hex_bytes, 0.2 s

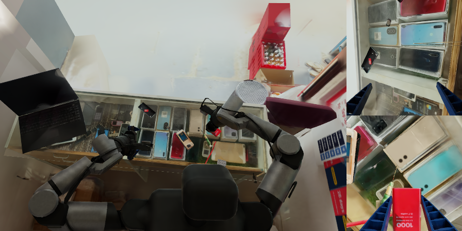R 193 1094 451, -14 98 12, 67 0 74, 45. L -204 1034 359, 27 85 46, -4 49 -87, 101. Camera 1172, -2 90 43, 100 2 0

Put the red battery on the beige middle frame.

92764087579E82B9C6A87800800800800800800000
